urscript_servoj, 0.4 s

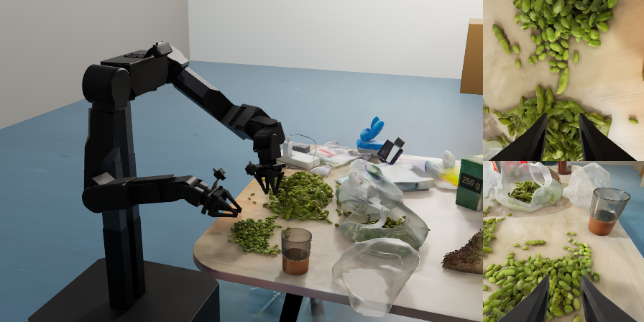R joints 4 6 -1 -106 -4 0 33, 445 -233 94, 94 0 -34, 1 -100 3, 33. L joints 55 -4 -54 61 28 -66 -72, 497 -38 91, 17 -18 -97, -92 33 -22, 34. Camera 975 -1676 818, -31 89 -34, 94 33 0
servoj([0.0613, 0.0992, -0.0124, -1.8523, -0.0734, 0.0029, 0.5685]) # right
rq_move(171) # right
servoj([0.9614, -0.0723, -0.9509, 1.0730, 0.4950, -1.1489, -1.2573]) # left
rq_move(169) # left

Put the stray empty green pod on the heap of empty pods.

rq_move(168) # right
servoj([1.0759, 0.0753, -1.0809, 0.7694, 0.2750, -1.3254, -0.9893]) # left
rq_move(168) # left
